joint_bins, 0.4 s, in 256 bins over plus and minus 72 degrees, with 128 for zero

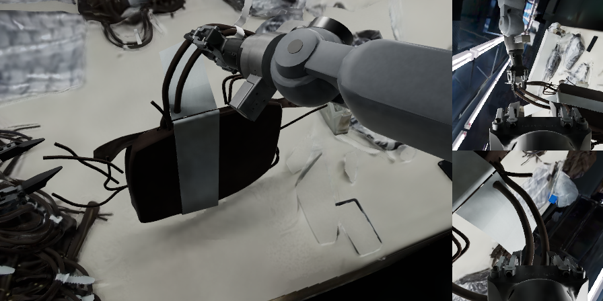R joints -84 -79 61 101 40 0 -5, 616 20 601, 79 46 -41, 5 62 79, 41. L joints -7 20 30 -109 -52 -43 45, 394 270 599, 48 -88 -8, -32 -9 -94, 54. Camera 95 44 1008, 54 -9 -83, -16 -99 0

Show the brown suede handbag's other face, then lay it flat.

121 121 140 118 137 102 106 0 121 133 134 126 128 128 129 138
